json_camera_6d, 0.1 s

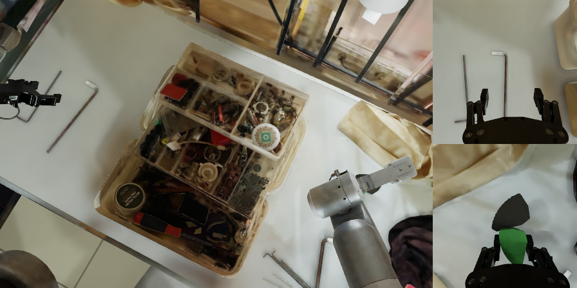R 309 104 1090, 39 5 92, 37 91 -21, 35. L -375 -113 1052, 46 -13 88, 83 43 -37, 64. Camera 1135, 0 -29 -96
{"right": {"position": [0.309, 0.104, 1.090], "rotation": [0.843, -0.417, -0.339, 0.366, 0.907, -0.207], "gripper": 0.035}, "left": {"position": [-0.375, -0.113, 1.052], "rotation": [0.329, -0.894, -0.304, 0.826, 0.428, -0.366], "gripper": 0.064}}

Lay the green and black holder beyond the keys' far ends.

{"right": {"position": [0.283, 0.106, 1.054], "rotation": [0.833, -0.422, -0.357, 0.424, 0.902, -0.076], "gripper": 0.000}, "left": {"position": [-0.341, -0.107, 1.001], "rotation": [0.307, -0.883, -0.355, 0.762, 0.451, -0.465], "gripper": 0.065}}
